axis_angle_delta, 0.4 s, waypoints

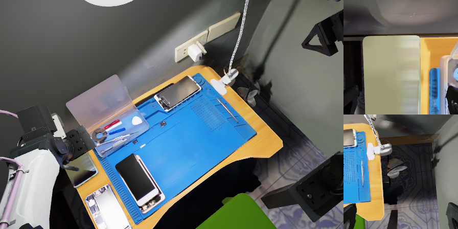R 280 -360 305, 48 -2 -88, 0 -100 2, 90. L 451 265 53, 36 -4 -93, 3 -100 5, 89. Camera 130 129 707, 36 -23 -90, -53 -85 0

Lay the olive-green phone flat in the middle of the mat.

right position: 0.0 0.0 0.0
left position: -1.2 1.0 -3.5; rotation: 0.34 0.93 0.13 6.6; gripper: 9.0
